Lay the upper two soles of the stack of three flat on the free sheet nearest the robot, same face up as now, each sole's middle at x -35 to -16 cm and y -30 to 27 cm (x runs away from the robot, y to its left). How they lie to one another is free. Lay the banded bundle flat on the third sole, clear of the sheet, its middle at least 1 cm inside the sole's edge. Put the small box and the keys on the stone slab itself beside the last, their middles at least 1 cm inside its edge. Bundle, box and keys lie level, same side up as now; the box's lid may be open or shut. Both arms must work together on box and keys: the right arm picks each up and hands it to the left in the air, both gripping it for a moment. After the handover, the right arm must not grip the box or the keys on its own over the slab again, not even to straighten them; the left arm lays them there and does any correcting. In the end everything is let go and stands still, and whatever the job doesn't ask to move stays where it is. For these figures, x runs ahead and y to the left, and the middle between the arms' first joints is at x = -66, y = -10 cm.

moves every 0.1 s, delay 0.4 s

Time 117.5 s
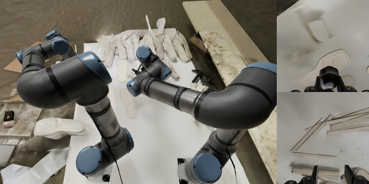C557 R529703420528590534429495570047 L418703398543588479544500590030

R537512525501550513500 L399500444
R537512525502550513513 L399504446
R537512526503550513513 L398506447
R536512526503550513513 L398510449500499500490
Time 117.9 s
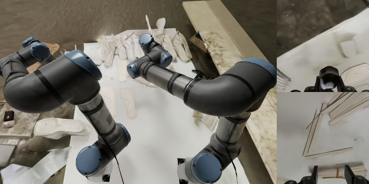C557 R537706426531594516463496593047 L395703384543588480544500590030

R536512526503550513513 L397513451
R536512526503550513500 L397518454
R536512526503549514500 L396523456
R536512526504549514500 L398527460
